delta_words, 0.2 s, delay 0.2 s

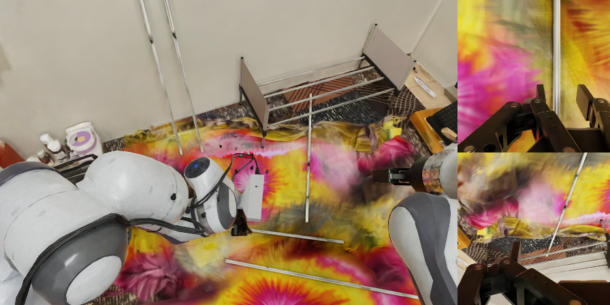R 367 631 346, 2 88 48, -100 0 3, 88. L 53 965 362, 40 91 -7, -13 -2 -99, 38. Camera 1009, -1 84 55, 100 1 0

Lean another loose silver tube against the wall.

L right 2 up 4 near 8 cw 1 tipright 1 open 1
